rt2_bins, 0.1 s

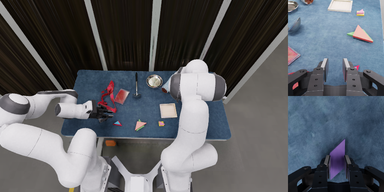R 532 -385 27, 0 1 -100, -45 -89 -1, 22. L 325 185 101, 21 -79 -58, -97 -25 -1, 24. Camera -169 -37 1127, 53 -1 -85, 1 -100 1

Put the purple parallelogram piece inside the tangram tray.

0 123 135 134 128 128 128 255 128 128 128 128 128 128 182
